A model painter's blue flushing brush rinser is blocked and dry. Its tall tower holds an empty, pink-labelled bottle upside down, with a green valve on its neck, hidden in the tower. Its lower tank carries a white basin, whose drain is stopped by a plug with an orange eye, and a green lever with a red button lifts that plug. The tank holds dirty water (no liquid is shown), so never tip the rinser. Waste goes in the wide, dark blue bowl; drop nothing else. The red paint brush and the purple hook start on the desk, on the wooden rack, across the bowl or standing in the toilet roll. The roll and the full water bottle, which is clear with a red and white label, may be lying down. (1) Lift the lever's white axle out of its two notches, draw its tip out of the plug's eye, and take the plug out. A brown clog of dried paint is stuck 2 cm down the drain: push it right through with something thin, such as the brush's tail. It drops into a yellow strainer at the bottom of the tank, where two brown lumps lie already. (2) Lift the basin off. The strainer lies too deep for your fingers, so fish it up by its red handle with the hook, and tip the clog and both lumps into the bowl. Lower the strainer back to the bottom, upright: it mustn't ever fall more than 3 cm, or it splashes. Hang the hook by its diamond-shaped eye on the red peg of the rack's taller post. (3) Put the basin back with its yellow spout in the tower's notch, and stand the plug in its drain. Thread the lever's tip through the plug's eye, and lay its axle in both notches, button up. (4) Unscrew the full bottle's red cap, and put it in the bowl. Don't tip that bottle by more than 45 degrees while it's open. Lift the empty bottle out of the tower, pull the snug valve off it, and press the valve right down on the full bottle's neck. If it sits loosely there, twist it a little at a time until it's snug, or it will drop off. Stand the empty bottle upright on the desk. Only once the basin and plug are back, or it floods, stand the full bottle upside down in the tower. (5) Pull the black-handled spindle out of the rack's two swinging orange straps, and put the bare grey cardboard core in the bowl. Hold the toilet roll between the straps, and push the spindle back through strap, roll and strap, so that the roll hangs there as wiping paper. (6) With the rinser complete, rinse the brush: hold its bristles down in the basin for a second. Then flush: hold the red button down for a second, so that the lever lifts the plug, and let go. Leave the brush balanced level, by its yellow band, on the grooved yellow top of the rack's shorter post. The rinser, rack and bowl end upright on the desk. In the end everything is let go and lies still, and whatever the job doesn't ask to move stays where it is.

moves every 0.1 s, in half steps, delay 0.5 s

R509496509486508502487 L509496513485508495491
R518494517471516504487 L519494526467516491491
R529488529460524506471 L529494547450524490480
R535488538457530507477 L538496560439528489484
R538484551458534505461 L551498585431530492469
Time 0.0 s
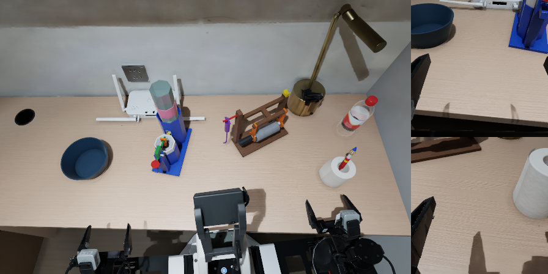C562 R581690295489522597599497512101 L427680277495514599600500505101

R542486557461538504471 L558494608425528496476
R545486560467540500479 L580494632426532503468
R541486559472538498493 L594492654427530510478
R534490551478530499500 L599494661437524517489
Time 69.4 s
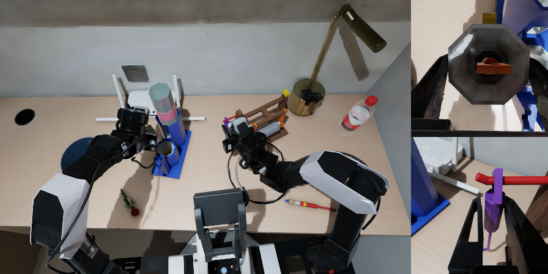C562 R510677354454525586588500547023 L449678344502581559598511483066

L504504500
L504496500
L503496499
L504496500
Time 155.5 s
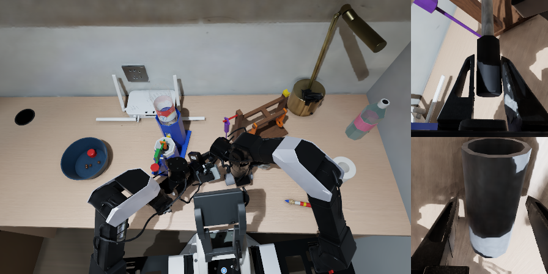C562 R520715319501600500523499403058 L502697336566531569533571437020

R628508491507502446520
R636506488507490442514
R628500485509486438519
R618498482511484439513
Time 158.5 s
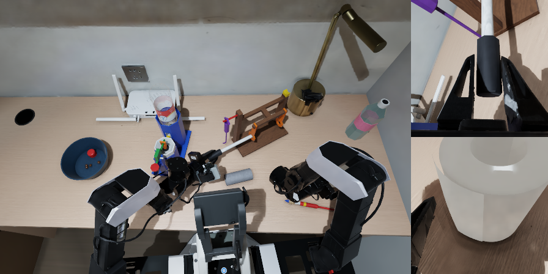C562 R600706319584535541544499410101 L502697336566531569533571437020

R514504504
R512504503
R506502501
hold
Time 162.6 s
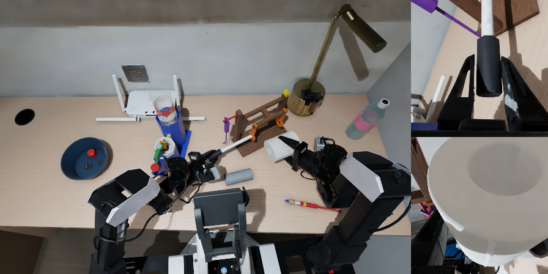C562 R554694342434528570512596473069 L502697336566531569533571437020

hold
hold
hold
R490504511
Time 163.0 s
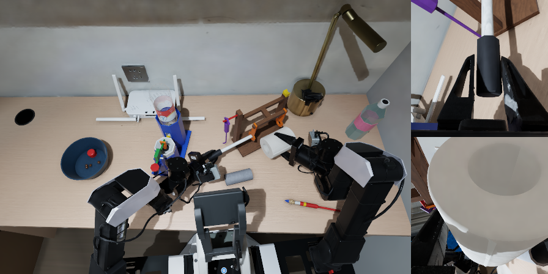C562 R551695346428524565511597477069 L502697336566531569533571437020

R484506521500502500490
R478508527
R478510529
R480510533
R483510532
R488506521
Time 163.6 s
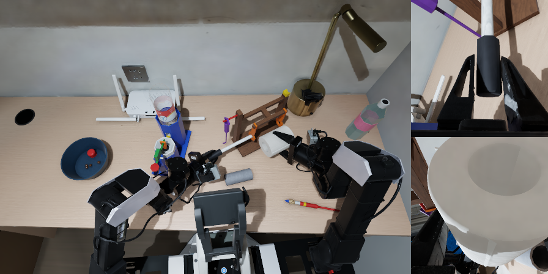C562 R550695348429524566512597477069 L502697336566531569533571437020

R490504517
R491504515
R491504515
R492506512
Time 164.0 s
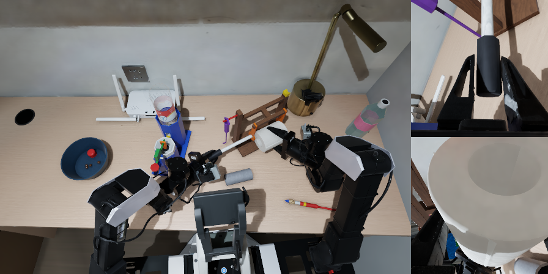C562 R546697353429524566512597477069 L502697336566531569533571437020

R494504513
R493504515
R493504515
R494502508
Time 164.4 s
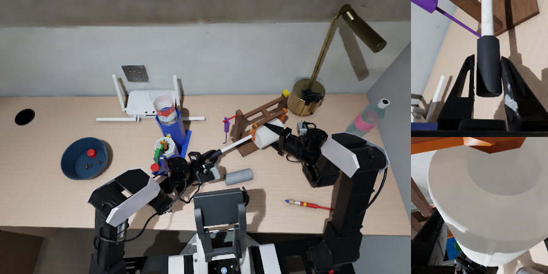C562 R545698357429524566512597478069 L502697336566531569533571437020

hold
hold
hold
hold
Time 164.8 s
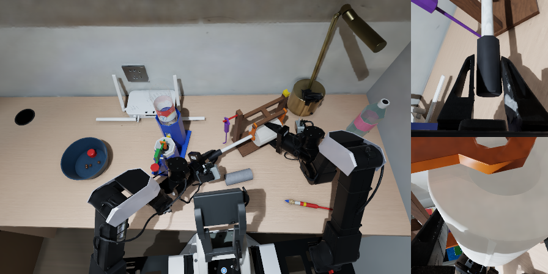C562 R543699359429524566512597478069 L502697336566531569533571437020

L518500508
L536500517
L548500520
L553502518
L552504520
L551504519
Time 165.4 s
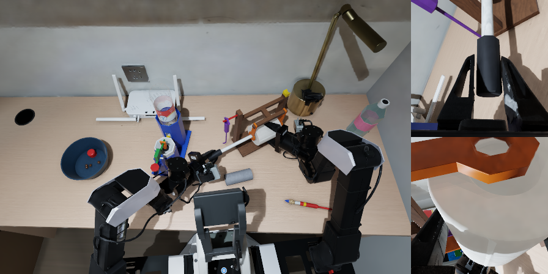C562 R543699360429524566512597477069 L503697336566531569532571437020

L551504519
L549504518
L533504509
L528504506
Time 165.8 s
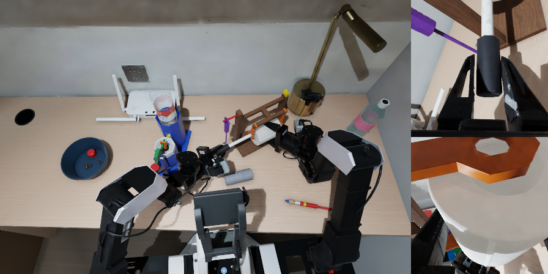C562 R543699360429524566511597477069 L510697341565531569533571437020

L529504509
L529502509
L520504505
L516502503
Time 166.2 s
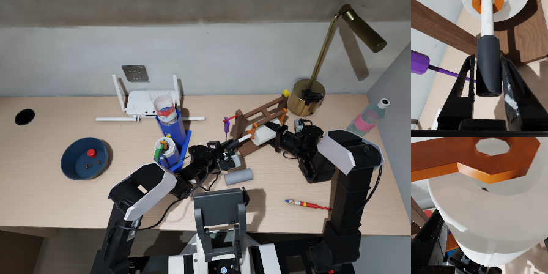C562 R543699360429524566511597477069 L518697345566531569533571437020

L516502503
L518502504
L513502501
L513502501
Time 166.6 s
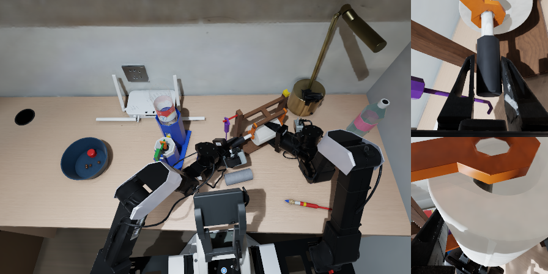C562 R543699360429524566511597477069 L523697347566531569533571437020

L514502502
L514500502
L511502501
L505502498
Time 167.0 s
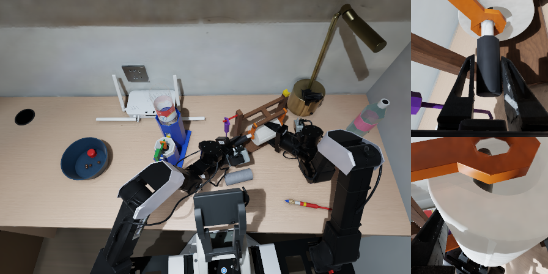C562 R543699360429524566511597477069 L525697349566530569533571437020

L503502497
L503502497
L503502497
hold
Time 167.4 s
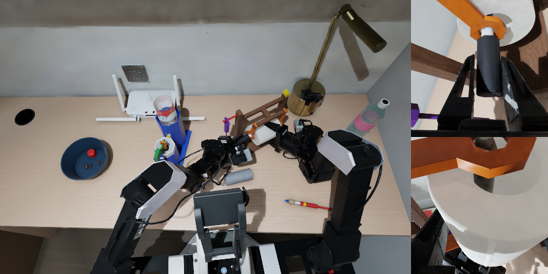C562 R543699360429524566511597477069 L527697349566530569533571437020

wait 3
L504500500
L506500501
L509500500
L511500501
R500500500500502500533 L507500499
R500500500500502500533 L504500500
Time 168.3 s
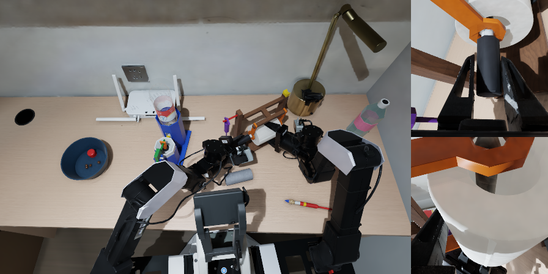C562 R543699360429524566511597477069 L528697349566531569533571437020

R500500500500500500522 L501500498
R501502498500500500505
hold
hold
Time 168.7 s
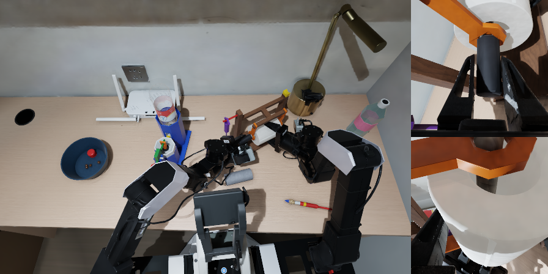C562 R543699360429524566511597477074 L529697349566531569533571437020

hold
L500498500500500500516
L500500500499500502516
L500500500499500502513
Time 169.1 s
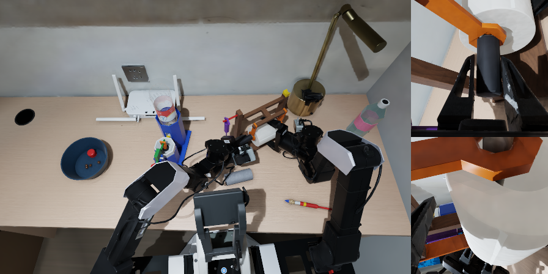C562 R543699360429523566511597478101 L529698349566531569532571437020

hold
hold
hold
hold
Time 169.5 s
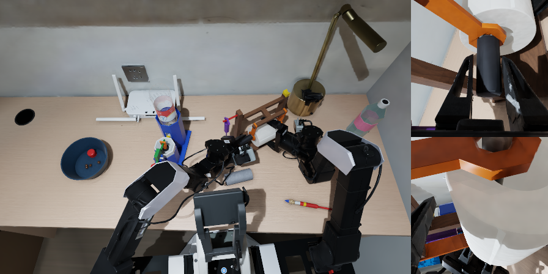C562 R543699360429524566511597478101 L529698349566531569532571437028

hold
hold
hold
hold
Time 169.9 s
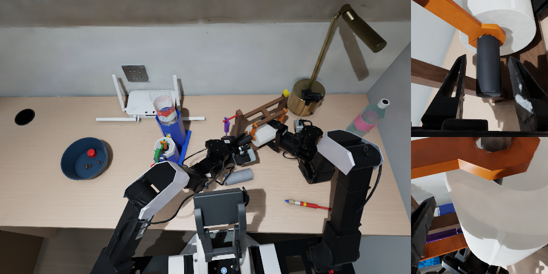C562 R543699360429523566511597478101 L529698349566531569532571437035

R521492483 L482488481
R541484464 L462478463
R560474451 L459474455496500500500
R565472446 L465470457490500502500
R556486446488506497491 L480480462476498509511
R545500450475510497491 L492488465467498513511
R541502444466514497479 L500490462463498518516
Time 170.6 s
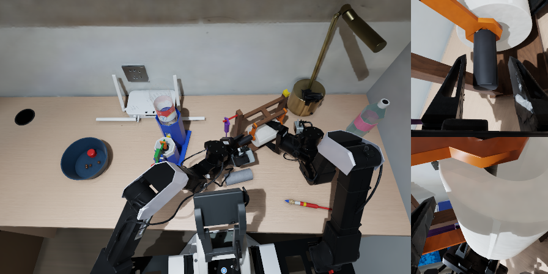C562 R544699358428524565511597477101 L527698347565533568531570436035

R545506437460520495483 L498496457459498523511
R549506428457524493475 L498504453457498526516
R551508424454526494482 L499510451458496529511
R551508422454528494473 L499514451462494529507
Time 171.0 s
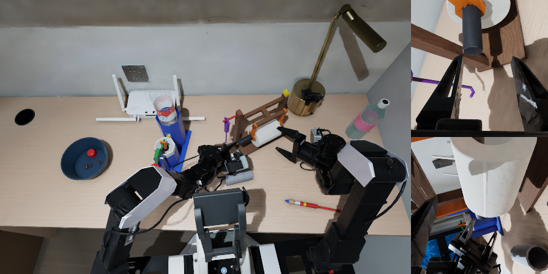C562 R555697347430529565511595470095 L521697339562546564528563427042

R552508421452530493481 L501520450463494531500
R553510414447534491483 L500522453469494530500
R555510411443534489491 L502522461475494526500
R552510412442530488495 L500522467478496523500
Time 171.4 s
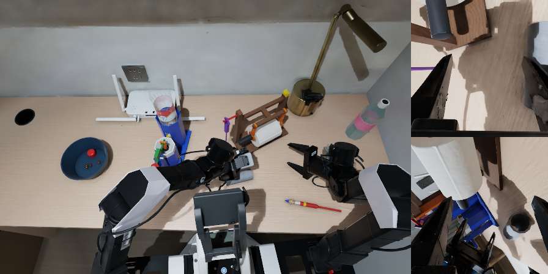C562 R564700333440551561508580440065 L520698330550573547522542412063

R551512414439528489500 L501522474484496519500
R540508428446520493500 L503518484490498511500
R532506440453514498500 L503514493496500505500
R523502460465508499500 L503510497
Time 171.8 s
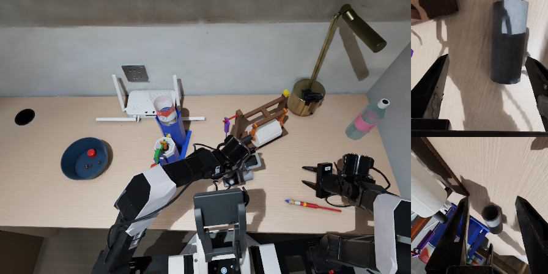C562 R574704316455576547495551414037 L518699322532590530522524405067

R517502473475508502500 L501506498
R508500488488504501500 L501506498
R504500495 L501504498
L500504500
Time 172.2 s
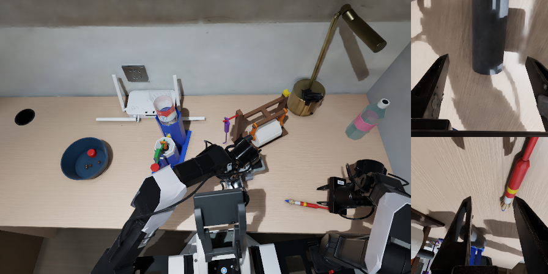C562 R583707299467592519483514403034 L518701317522595523522518404067

hold
hold
hold
hold
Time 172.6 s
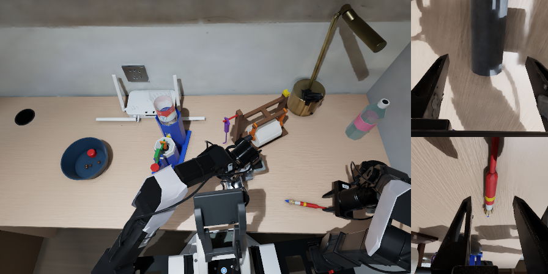C562 R586707294466594507479500402034 L518701317522595523522518404067

R487514500500498500500 L505518504
R473530501 L507536510
R477524498 L504534506
R484524497 L502534505
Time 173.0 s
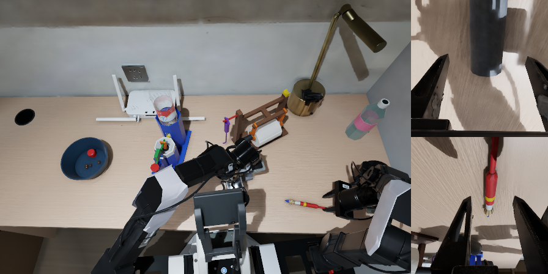C562 R586707294466594507479500402034 L518702317521595523522518404067

R488528501 L507530508
R487526499 L506524507
R490520498 L502524505
R494516499 L502522505
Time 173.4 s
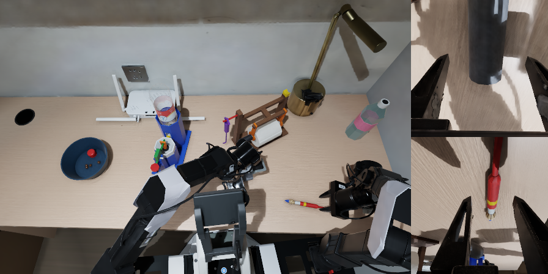C562 R584710294467594507478500402034 L519705318522595523522518404067

R494516499 L502520505
R494512499 L502514505
R496506498 L502514505
L502514505
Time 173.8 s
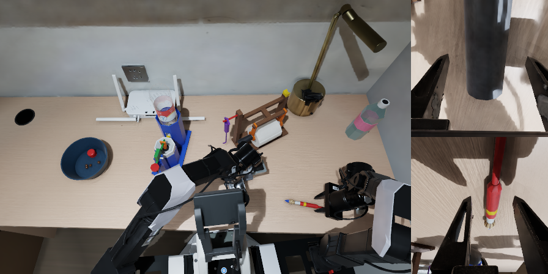C562 R582715295467594507479500402034 L520710319521595522522518404067

L505516504
L503514503
R500502500500498500466 L501508503
R500500500500498500466 L499504502
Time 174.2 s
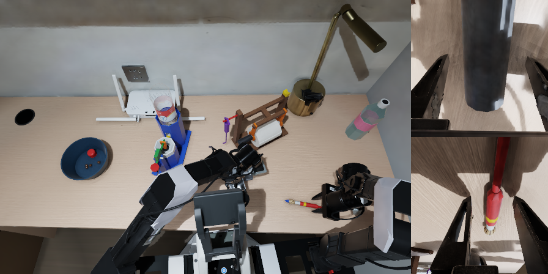C562 R581717295467594507479500402034 L521713319521595522522518404067

R500500500500500500481
R500500500500500500489
R500500500500500500489
R500500500500500500489
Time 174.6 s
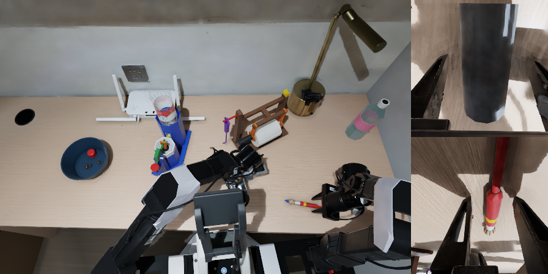C562 R581717295467594507479500402027 L522715320521595522522518404067

L499498502500498500461
L499498502500498500461
L499500502500500500475
L500500500500500500488
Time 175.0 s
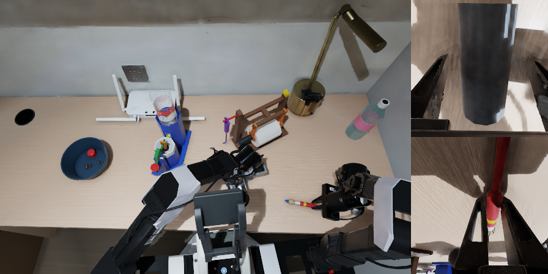C562 R581717295467594507479500402012 L522716320521595522522518404067

L500500500500498500488
L500500500500500500488
hold
hold
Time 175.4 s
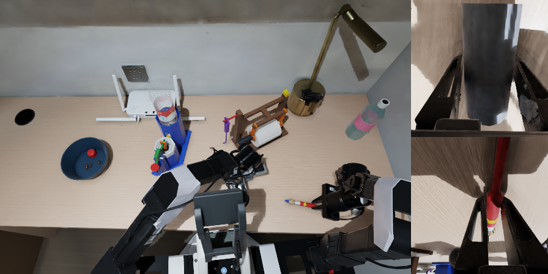C562 R581717295467594507479500402012 L521716320521595522522518404041

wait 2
R499478502 L500474500
R498456504502498501490 L501450498501498498490
R480454519519476502490 L477430507493478490490
R459462527531456505490 L450420512487460485490
R435462531536438512490 L419402526486446483490
R425458538542428515490 L403390534488436479490
R415456540545424517490 L389384535489430477490
R409454539546424519490 L381380533489428475490
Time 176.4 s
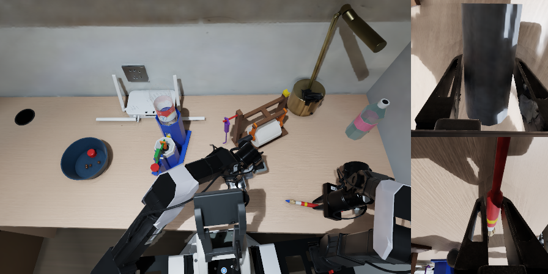C562 R580713295466594506482500402012 L521711320521595521526516405041

R402450540549424518490 L374384534492424474490
R398448543551426519490 L370388532497422474490
R392446542553428518490 L363400529496418476490
R390446542555430519490 L358408526496414476490
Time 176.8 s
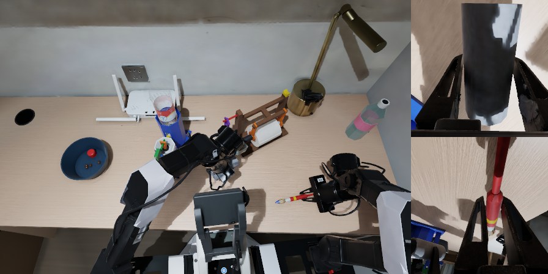C562 R567706301454588512524525406013 L507696323524595518561500421041

R384442541560432519490 L355430523494410480490
R380442544562438518490 L352448519493408481490
R376440544567442518490 L347478515490408489490
R375440546570446519490 L340502512486406496490
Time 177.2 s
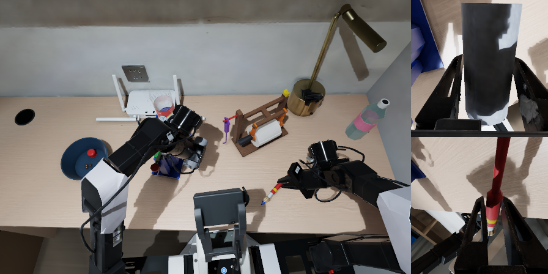C562 R548696309437577513560558445013 L484677329528593525591482464041

R373440545573452518490 L339530509483412503490
R372438544575456519490 L340548507483418508490
R370436543578462521490 L344560503482422511490
R371436546580470522490 L349568503481426513490
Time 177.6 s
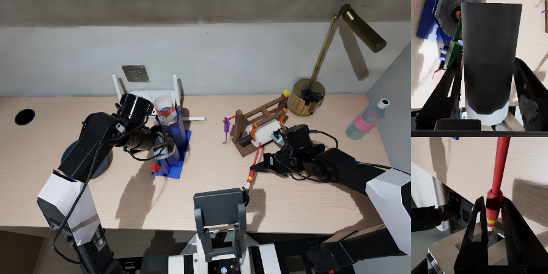C562 R526685318423563511564576507013 L458666333523591535591468525041

R383442538575476519490 L353576502482434511490
R392446534569482519490 L357580500483438512490
R410454529560490517490 L369578497486442511490
R422460526552492515490 L384574494490450508490
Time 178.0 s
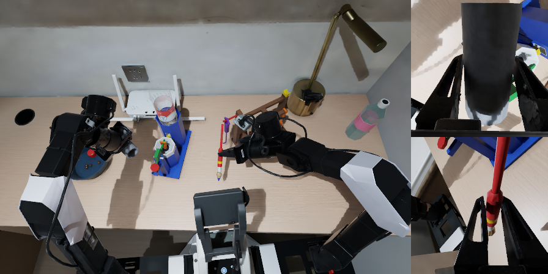C562 R501672327412546513543563565013 L430672334502595532561474575041

R444482516537496511490 L403568495492460507490
R461500513525498507490 L415562494492464507490
R480518504510498502490 L444558496494476504490
R490530502 L467560496496488500490
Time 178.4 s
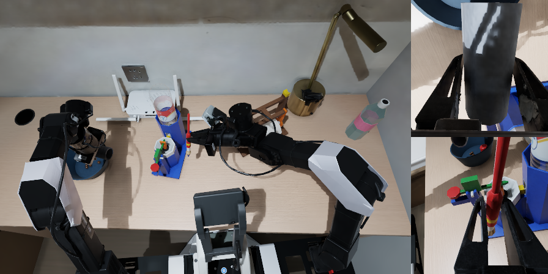C562 R479661335405526518525523594013 L403684335483597519524486596041

R496518500 L486558496
R498510499 L495552496
L499544497
L501538498
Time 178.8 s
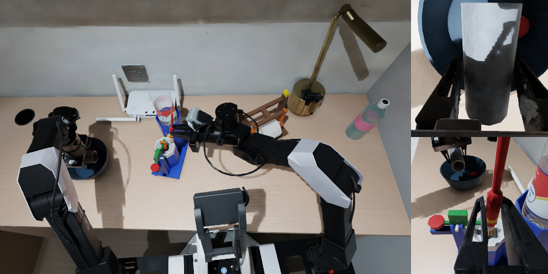C562 R469658339403515521521501598013 L386696334474596509499490599041

L501534498
L501532498
L501520498
L500508500
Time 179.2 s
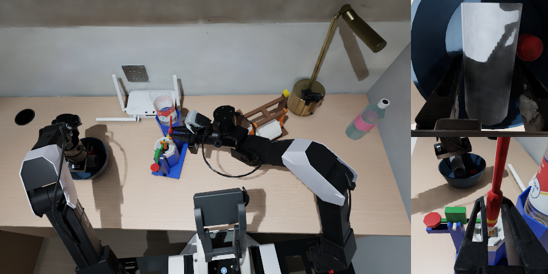C562 R468661339403515521521501598013 L384706334474596507495491599041

L500504500499500502516
L500504500500500500516
L502504501500500500511
hold
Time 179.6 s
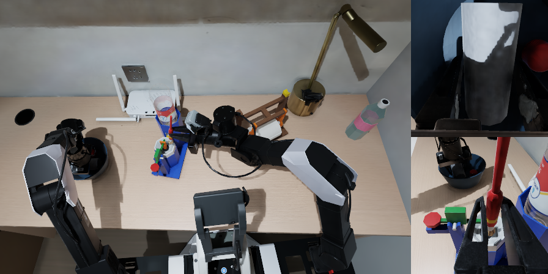C562 R468661339403515521521501598013 L383712334474596507495491599041

hold
hold
hold
hold
